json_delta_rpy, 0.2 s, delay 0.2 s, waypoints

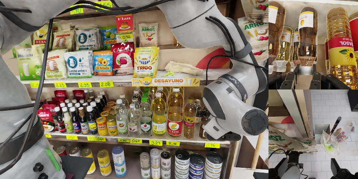R 349 -370 615, 47 -1 -88, -3 -100 -1, 88. L 474 -216 151, 89 8 -45, -8 100 1, 29. Camera -206 -14 556, 91 20 -37, 18 -98 -8

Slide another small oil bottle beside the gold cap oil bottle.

{"left": {"position": {"x": -8.5, "y": 6.1, "z": -1.3}, "rotation": {"roll": -0.7, "pitch": 0.0, "yaw": -1.4}, "grip": 0.00}}
